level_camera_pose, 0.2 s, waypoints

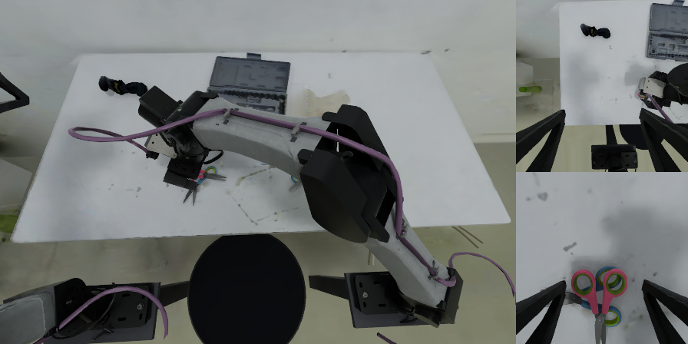R -169 515 240, -33 94 7, 22 0 98, 90. L -363 237 206, -2 88 48, 100 0 3, 90. Camera 548, 2 92 40, 100 -2 0
R458629310467594507522500598090 L409559302498588548600500503090

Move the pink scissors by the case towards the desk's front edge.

R458631309468595507522500598090
